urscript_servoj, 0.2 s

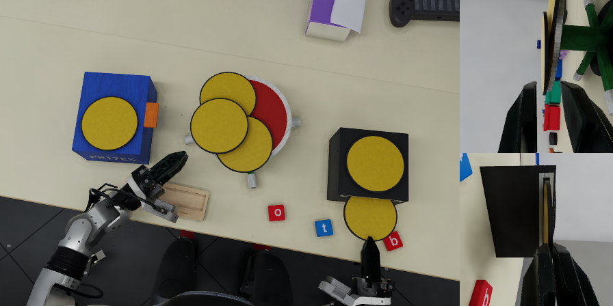R joints 39 -22 -20 -16 -65 -29 -26, 190 -252 78, 99 12 0, 0 0 100, 3. L joints -1 44 -9 -4 50 -33 16, 291 116 102, 73 -68 6, 0 -9 -100, 20. Camera 134 -1 846, 24 4 -97, 16 -99 0
servoj([0.6871, -0.3809, -0.3569, -0.2712, -1.1342, -0.5055, -0.4541]) # right
rq_move(246) # right
servoj([-0.0162, 0.7759, -0.1658, -0.0737, 0.8655, -0.5721, 0.2823]) # left
rq_move(195) # left

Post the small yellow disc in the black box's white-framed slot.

servoj([0.6470, -0.3870, -0.3509, -0.2713, -1.1182, -0.4891, -0.4110]) # right
rq_move(255) # right
